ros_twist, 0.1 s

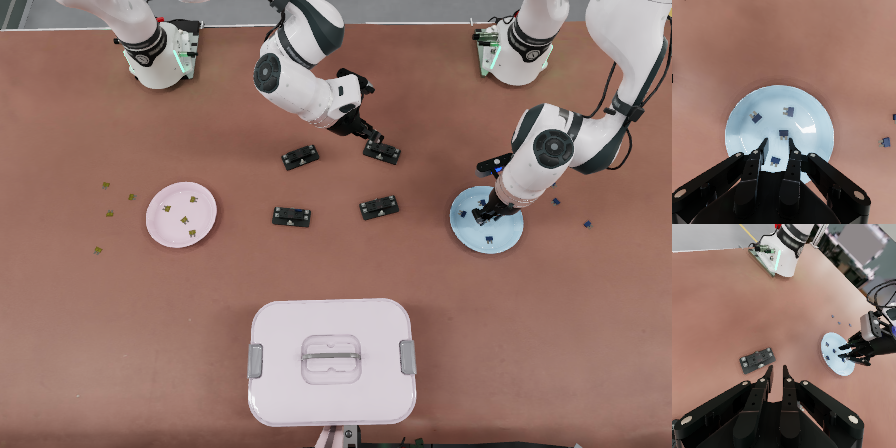R 318 99 149, -12 61 -78, 68 63 38, 18. L 487 386 37, -1 -1 -100, -33 95 0, 35. Camera 869 28 1034, -35 -3 -94, -1 100 -2

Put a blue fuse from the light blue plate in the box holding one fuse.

right_twist: {linear: {x: -0.004, y: -0.002, z: 0.000}, angular: {x: 0.00, y: 0.00, z: 0.00}}
right_gripper: {position: 0.018}
left_twist: {linear: {x: 0.000, y: 0.000, z: 0.000}, angular: {x: 0.00, y: 0.00, z: 0.00}}
left_gripper: {position: 0.035}
